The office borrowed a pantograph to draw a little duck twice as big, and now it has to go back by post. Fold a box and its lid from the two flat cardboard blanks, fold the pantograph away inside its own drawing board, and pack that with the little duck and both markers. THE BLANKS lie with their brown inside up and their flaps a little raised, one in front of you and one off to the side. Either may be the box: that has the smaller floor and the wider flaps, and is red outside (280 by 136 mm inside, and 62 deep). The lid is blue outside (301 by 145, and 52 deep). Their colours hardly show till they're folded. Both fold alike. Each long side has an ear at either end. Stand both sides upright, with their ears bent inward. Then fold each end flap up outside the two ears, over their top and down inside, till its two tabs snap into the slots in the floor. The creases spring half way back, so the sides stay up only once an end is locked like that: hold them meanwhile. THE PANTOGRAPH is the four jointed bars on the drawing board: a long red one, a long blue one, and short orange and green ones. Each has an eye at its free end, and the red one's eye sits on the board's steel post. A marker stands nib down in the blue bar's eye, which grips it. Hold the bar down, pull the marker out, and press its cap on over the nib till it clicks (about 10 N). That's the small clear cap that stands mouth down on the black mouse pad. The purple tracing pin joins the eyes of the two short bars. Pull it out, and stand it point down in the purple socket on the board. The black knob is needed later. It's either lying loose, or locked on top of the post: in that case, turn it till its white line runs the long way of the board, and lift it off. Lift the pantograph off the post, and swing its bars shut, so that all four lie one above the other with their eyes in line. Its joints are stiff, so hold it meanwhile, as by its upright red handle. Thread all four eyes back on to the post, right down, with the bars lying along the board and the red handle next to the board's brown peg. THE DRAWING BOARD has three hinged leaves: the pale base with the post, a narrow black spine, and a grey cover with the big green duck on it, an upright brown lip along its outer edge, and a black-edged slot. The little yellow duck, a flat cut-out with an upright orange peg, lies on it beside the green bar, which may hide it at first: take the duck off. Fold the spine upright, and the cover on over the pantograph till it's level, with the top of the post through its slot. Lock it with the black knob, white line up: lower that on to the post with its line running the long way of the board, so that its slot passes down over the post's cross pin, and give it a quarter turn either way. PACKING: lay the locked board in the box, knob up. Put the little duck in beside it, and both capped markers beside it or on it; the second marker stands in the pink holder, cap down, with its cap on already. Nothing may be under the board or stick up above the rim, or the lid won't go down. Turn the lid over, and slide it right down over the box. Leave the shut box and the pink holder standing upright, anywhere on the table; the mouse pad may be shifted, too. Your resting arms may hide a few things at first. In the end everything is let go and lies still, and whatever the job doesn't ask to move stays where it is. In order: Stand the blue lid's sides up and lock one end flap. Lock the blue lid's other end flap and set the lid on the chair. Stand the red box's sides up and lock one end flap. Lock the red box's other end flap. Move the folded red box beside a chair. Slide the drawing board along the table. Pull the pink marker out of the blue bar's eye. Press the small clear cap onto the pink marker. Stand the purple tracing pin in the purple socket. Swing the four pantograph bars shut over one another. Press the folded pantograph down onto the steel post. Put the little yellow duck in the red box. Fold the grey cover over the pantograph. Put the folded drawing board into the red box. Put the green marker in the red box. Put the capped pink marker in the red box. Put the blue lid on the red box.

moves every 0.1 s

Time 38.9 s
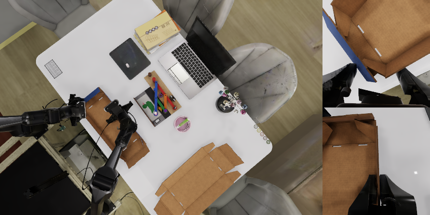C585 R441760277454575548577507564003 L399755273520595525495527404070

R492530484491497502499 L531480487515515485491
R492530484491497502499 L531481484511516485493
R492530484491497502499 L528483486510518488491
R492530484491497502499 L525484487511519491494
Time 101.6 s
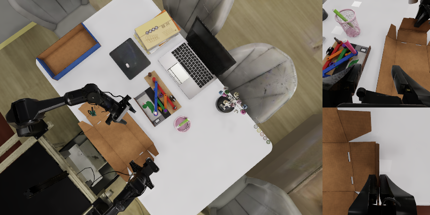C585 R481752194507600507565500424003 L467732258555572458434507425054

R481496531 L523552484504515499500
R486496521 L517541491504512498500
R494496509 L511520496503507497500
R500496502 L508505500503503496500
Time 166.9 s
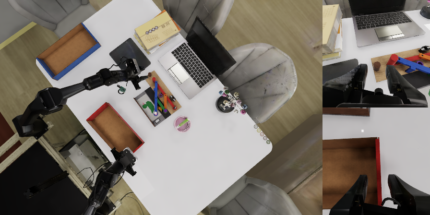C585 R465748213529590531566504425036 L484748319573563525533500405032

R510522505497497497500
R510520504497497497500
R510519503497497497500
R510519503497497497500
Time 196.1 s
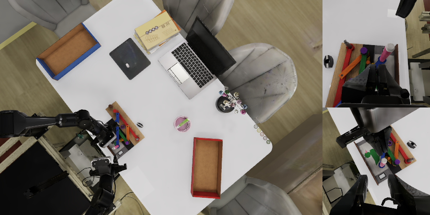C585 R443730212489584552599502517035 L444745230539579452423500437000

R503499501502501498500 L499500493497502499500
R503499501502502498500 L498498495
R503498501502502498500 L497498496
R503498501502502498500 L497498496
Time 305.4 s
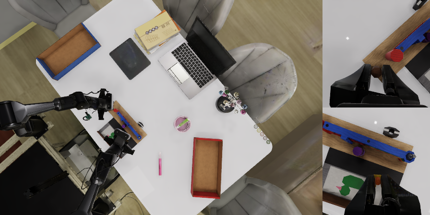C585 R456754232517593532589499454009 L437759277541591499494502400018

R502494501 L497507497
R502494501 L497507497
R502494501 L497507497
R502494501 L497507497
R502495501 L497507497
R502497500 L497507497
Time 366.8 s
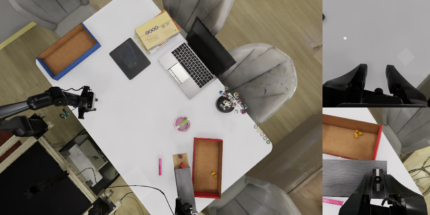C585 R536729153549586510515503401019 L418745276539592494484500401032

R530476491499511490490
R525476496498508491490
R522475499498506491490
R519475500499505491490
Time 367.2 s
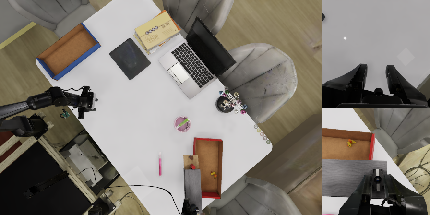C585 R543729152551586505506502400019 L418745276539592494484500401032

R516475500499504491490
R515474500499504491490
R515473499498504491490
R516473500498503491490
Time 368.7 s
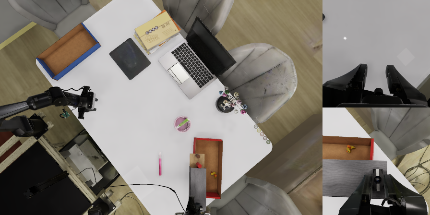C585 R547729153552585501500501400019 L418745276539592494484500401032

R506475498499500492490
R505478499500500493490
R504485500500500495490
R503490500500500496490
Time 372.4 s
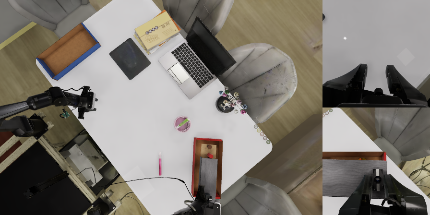C585 R557726166556583500495503400019 L418745277539592494484500401032

R497511505500500505490
R497511504500500505490
R497509502500500504490
R496507501499500504490
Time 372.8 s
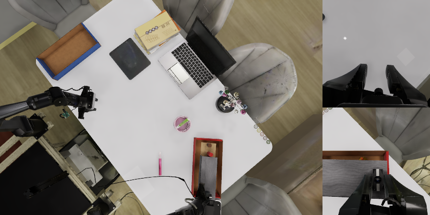C585 R558727167554584500495503400019 L418745277539592494484500401032

R496505500499500504490
R496505500499501503490
R496505499499501503490
R496506499499500503490
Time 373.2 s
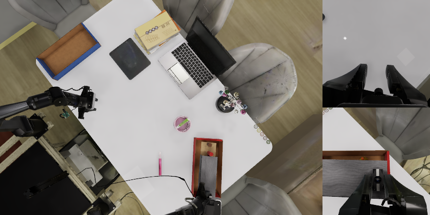C585 R558727167554584500495504400019 L418745277539592494484500401032

R496506498499500503490
R496505497499500503490
R496505498499500503490
R496506498499500503490
R496506497499500503490
R496506498499500503490
R496505498499500503490
R496505498499500503490
R496506498499500503490
R496506497499500503490
R496506497499500503490
R496506498499500503490
R496506498499500503490
R496505498499500503490
R496506497499500503490
R496505497499500503490
R496505498499500503490
R496506498499500503490
R496506498499500503490
R496506498499500503490
R496505497499500503490
R496506497499500503490
R495509498499499505490
R494512498499498506490
R494512498499498506490
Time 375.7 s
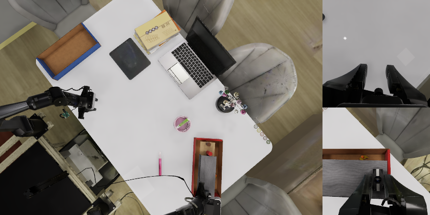C585 R557729168552585501495504400019 L418745277539592494484500401032

R496509497499499504490
R498521496499500503490
R500534495
R500537495
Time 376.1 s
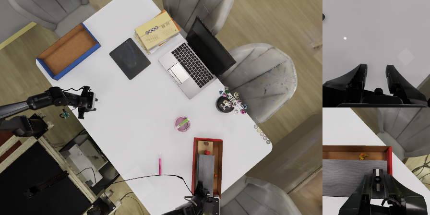C585 R556734168551586501497503400019 L418745277539592494484500401032

R500535495
R500530494
R500526494
R499526494
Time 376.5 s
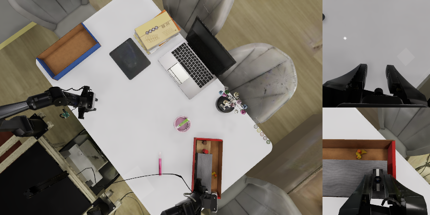C585 R557742168550586501497503400019 L418745277539592494484500401032

R499527494
R498527494
R498526494
R498524494
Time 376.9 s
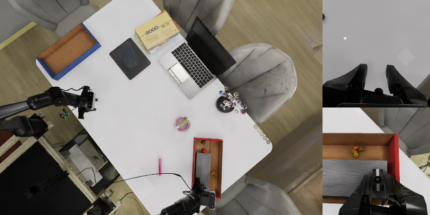C585 R556749168550586501497503400019 L418745277539592494484500401032

R496522493497501502490
R494521492497501503490
R490522490495500506490
R486524489494499509490
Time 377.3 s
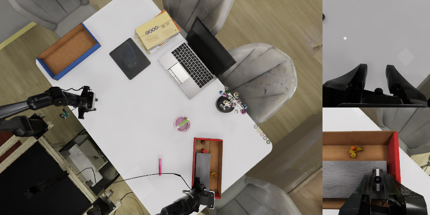C585 R557751167551586500495504400019 L418745277539592494484500401032

R484526488493499510490
R482528488493498511490
R482528488493499511514
R483527488493499511508
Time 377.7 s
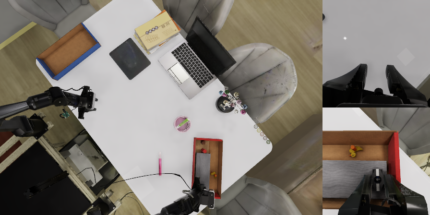C585 R557752167551586500496502400024 L418745277539592494484500401032

R483527488494499511506
R483526488494499510500
R484526488494499510500
R484526488494500510500
R488503493496500506500
R492481497498500502500
R494464499500500499500
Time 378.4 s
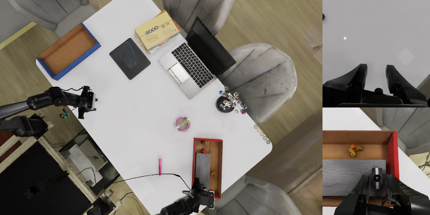C585 R556748167551586499495502400027 L418745277539592494484500401032

R498450502501500496500
R496466502
R493488500
R491506498497499505500
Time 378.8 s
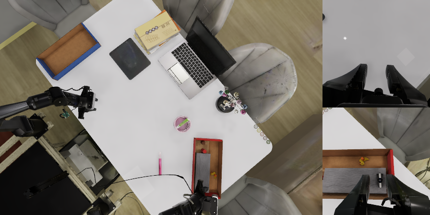C585 R558735168558582501495505400027 L418745277539592494484500401032

R491512497497499506500
R492511497497499505500
R493511497497499505500
R493511497497499505500
R493511497497499505500
R493511497497499505500
R493511497497499505500
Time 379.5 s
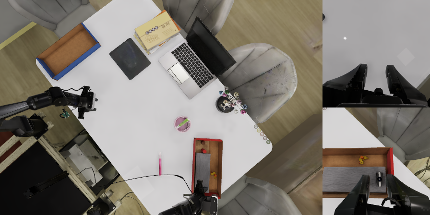C585 R557735168557582501495505400027 L418745277539592494484500401032

R494510498497499504500
R496508498498499503500
R497507499
R497507499
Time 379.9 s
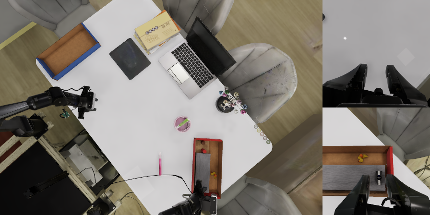C585 R557736168555583500495504400027 L418745277539592494484500401032

R497507498
R497507498
R498507498
R497507498
R497507499
R498507498
R497507498
R497507499
R497507498
R497507498
R497507499
R498507499
R497507498
R497507498
R498507499
R498507499
R497506498
R497507498
R497507498
R498507499
R498507498
R497507498
R497507499
R495501502499498502500 L497490503500498499500
R493496506499497502500 L495481506500496498500
R489479518499492500500 L488462513500492498500
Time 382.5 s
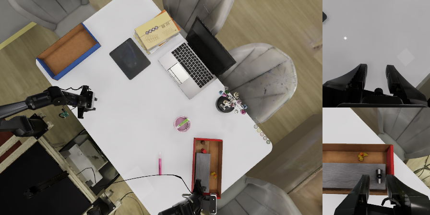C585 R556736169554584501498502400027 L418743278540592495486500401032

R486461530499489497500 L482446520500489498500
R483466547499487494500 L470456531500486500500
R480480561499486492500 L460473538499485501500
R479496569500486492500 L454490544498485501500
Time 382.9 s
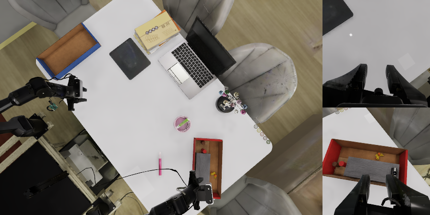C585 R550726185558581509513501401027 L409731289541591501502501400032

R480503570500487492500 L452496546499487500500
R482503571501488491500 L453500546498488500500
R484501571501488490500 L454500546498488500500
R484502571502488490500 L455500546498488499500
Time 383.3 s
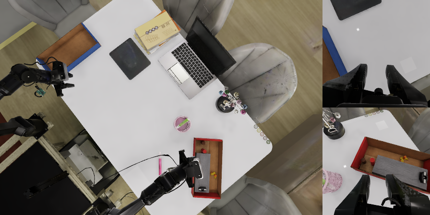C585 R543726209563575519528500404027 L392730307540591508518501402032

R485502572502487491500 L457499546498488499500
R485495573503487490500 L458499547498488498500
R485490574504487489500 L458498547497488498500
R484491574505488488500 L458497546499488497500
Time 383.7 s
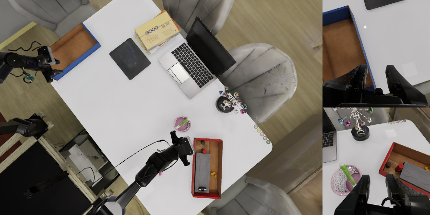C585 R537725233566569530542499409027 L377730324538591515533501406032

R484495574506488489500 L458497546500489497500
R488500558505490491500 L459496546501489497500
R492502543505492493500 L459495547501488496500
R498499522503496495500 L461500546500487497500
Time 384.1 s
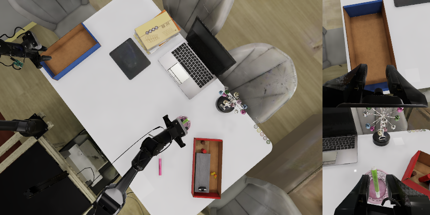C585 R532728252567563540551500414027 L362729341537590523546504411032

R502495510503499496500 L462506544499487497500
R503492504502500496500 L470526535498487497500
R503491503502499497500 L477543527498486497500
R503492503502499497500 L487540519499489497500
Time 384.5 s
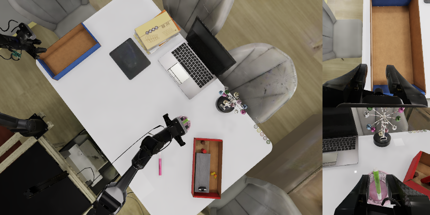C585 R532728253568562540551500414027 L351740353533591526559502419032

R502492503502499497500 L493531513500491497500
R502493503501499497500 L498513506501495498500
R502494502501499497500 L501502502501497498500
R502494503501499497500 L502496499
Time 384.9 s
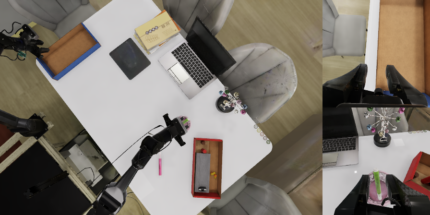C585 R532728253568562540551500414027 L349746356532591528563502422032

R502493502501499497500 L503496498
R502494502501499497500 L503496498
R502494502502499497500 L503496498
R502494503502499498500 L503495498
R501494502 L504495498
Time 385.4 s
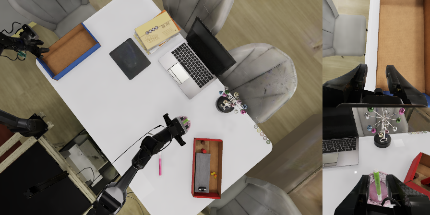C585 R533728253568561541551500414027 L349746356532591528563502422032

R501494502 L504496498
R501495502 L503496498
R501495501 L503495498
R501494502 L503495498
R501495502 L503496498
R501494502 L503496498
R501494502 L503495498
R501494502 L504495498
R508500506502499498500 L504496498
R514506510502499498500 L503495498
R517510512502499498500 L503495498
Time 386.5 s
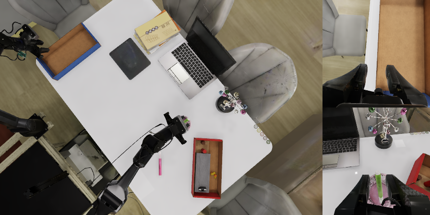C585 R534729255568560542552501414027 L349746356532590528563502422032

R518512510502499498500 L503496498
R517509508502499498500 L503495498
R516506507502499498500 L503495498
R511500505502499498500 L504495498
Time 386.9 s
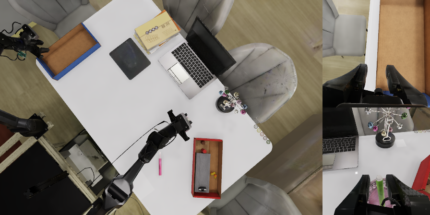C585 R538736258567561542552501415027 L349746356532590528563502422032

R507495502 L504496498
R505491500502500498495 L503496498
R505490499502500497495 L503495498
R505490499501500497493 L503495498
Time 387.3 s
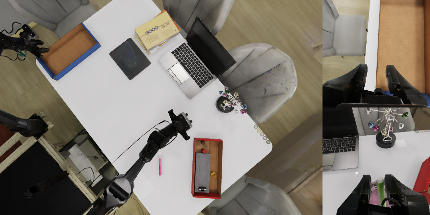C585 R539736259567561542552501415022 L349746356532590528563502422032

R504491499501500498493 L503495498
R504491499501500498493 L503495498
R504492498501500498493 L503496498
R504493498501500498494 L503496498
